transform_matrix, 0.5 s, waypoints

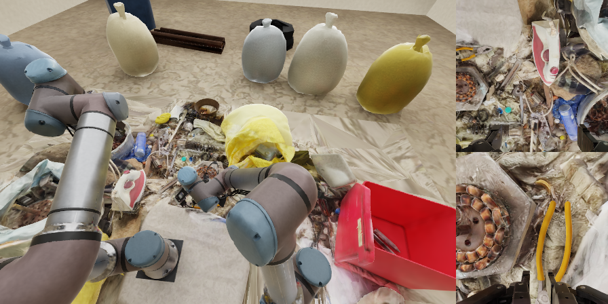R 309 193 115, 19 3 -98, -94 -28 -19, 22. L 375 505 497, 25 -2 -97, 7 100 0, 88. Camera -117 4 1051, 62 4 -78, 9 -100 2
right matrix: 0.280 -0.941 0.188 0.309 -0.960 -0.280 0.029 0.193 0.026 -0.188 -0.982 0.115; gripper: 0.022
left matrix: -0.965 0.065 0.252 0.375 0.063 0.998 -0.016 0.505 -0.253 0.001 -0.968 0.497; gripper: 0.088

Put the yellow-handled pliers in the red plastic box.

right matrix: 0.281 -0.942 0.185 0.323 -0.959 -0.281 0.027 0.194 0.026 -0.185 -0.982 0.023
left matrix: -0.965 0.066 0.253 0.375 0.063 0.998 -0.016 0.505 -0.253 0.000 -0.967 0.497
